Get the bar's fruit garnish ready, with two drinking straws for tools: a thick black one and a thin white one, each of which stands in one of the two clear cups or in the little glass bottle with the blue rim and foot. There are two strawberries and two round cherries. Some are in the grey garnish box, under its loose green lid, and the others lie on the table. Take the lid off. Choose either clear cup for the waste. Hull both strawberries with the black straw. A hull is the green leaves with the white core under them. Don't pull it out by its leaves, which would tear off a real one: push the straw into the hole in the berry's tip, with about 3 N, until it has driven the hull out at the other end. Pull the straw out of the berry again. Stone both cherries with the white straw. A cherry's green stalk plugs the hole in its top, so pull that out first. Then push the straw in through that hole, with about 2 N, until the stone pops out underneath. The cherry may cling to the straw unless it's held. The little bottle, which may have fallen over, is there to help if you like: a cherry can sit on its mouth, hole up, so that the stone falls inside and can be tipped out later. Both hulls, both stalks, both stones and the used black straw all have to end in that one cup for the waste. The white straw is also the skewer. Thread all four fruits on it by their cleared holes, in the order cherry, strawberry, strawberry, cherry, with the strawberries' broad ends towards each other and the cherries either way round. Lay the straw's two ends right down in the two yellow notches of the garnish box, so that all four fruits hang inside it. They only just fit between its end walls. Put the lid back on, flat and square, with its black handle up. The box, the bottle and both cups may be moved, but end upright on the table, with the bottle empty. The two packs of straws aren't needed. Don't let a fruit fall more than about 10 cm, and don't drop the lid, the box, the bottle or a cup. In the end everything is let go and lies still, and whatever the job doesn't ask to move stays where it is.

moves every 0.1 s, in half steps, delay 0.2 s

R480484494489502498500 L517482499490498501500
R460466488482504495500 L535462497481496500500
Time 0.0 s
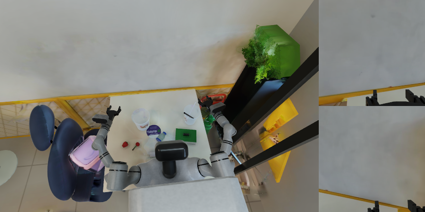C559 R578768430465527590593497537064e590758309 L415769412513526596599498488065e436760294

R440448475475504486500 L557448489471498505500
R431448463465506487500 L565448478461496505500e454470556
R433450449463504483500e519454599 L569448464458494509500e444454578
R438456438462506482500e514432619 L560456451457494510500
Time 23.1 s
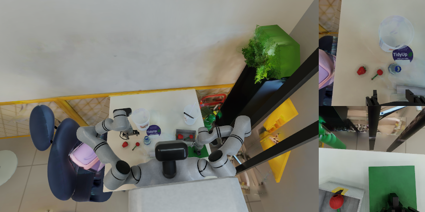C559 R564814341503600501521500402012e611712342 L454753350498599515599500513065e413701333

R500520500
R499508497
R501502498498500499525
R503502499498500499525
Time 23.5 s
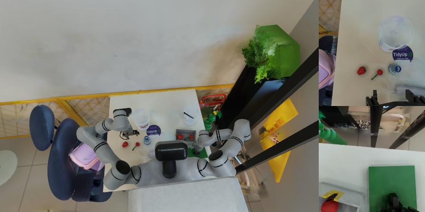C559 R564819340501600501521500402012e611716340 L454753350498599515599500513065e413701333

R503502499500502500519
hold
hold
hold
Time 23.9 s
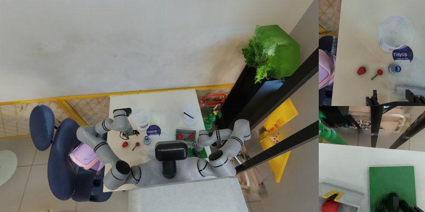C559 R564819341502600501521501402035e611716340 L454753350498599515599500513065e413701333

hold
R501480498
R501460498
R484434521498504496500
R469416537494508494500
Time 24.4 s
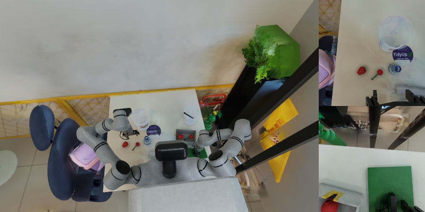C559 R564815340501600500520500402035e610713342 L454753350498599515599500513065e413701333

R443432570496512495512
R434454591498516496512e430488550
R418476597501520503507e428510541
R422494595501524503500
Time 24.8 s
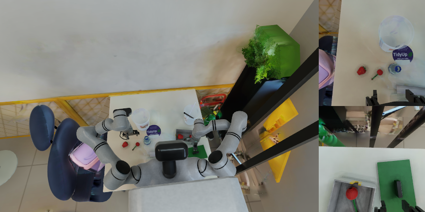C559 R554801353505600497511496401046e601707350 L454753350498599515599500513065e413701333

R437504578504524505500
R452510562507524507500
R477508532504514505500
R491500511
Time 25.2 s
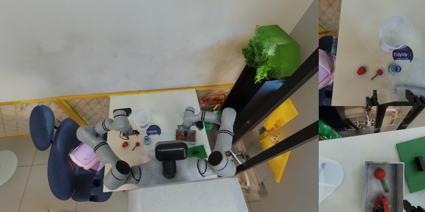C559 R542802370501600499493499400046e591708355 L454753350498599515599500513065e413701333

hold
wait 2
R482514502504510493500
R466528504508520484500
R463526498505514484500
